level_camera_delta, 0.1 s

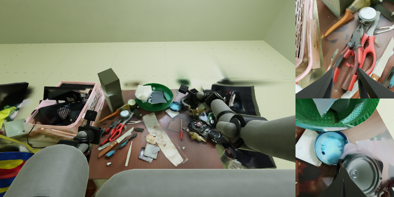R 223 650 596, -39 78 49, 48 -28 83, 0. L -245 626 382, 14 69 71, 98 1 -20, 34. Base. Camera 735, 0 72 69, 100 0 0

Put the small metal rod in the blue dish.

R499499501500500500500 L500500500500500500501 B500500500
